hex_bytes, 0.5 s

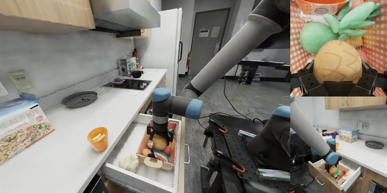R 56 471 383, -1 100 0, 90 1 -43, 73. Camera 588, -2 45 89, 100 5 0

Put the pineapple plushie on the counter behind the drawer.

7FC7F54668008008009B6
